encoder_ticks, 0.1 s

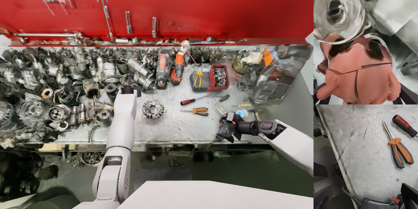R joints 16 -59 25 103 -18 -13 34, 372 -275 166, 27 59 -76, 90 -43 -1, 90. L joints 11 -2 1 -62 -2 42 -3, 640 215 46, 51 5 -86, 4 -100 -3, 75. Torso joints -47. Base. Head 0 66. Camera 160 60 934, 40 0 -92, 0 -100 0
2227,1371,2329,3219,1841,1898,2434,90,2171,2024,2065,1344,2031,2528,2012,75,-47,0,0,2048,2048,2803

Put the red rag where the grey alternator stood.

2228,1371,2329,3219,1841,1898,2434,90,2176,2043,2039,1344,2073,2530,2006,33,-46,0,0,2050,2048,2804
